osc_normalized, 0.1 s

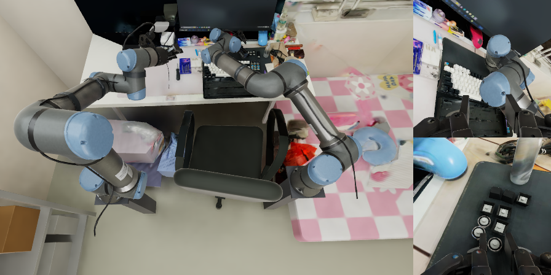R 856 -277 18, 21 -71 -67, -96 -29 0, 22. L 558 131 324, 65 -54 -54, -1 -71 70, 42. Camera -249 6 1101, 42 0 -91, -3 -100 -1

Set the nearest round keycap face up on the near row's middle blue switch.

[0.003, -0.002, -0.003, 0.000, 0.000, 0.000, 0.49, 0.000, 0.000, 0.000, 0.000, 0.000, 0.000, 0.05]
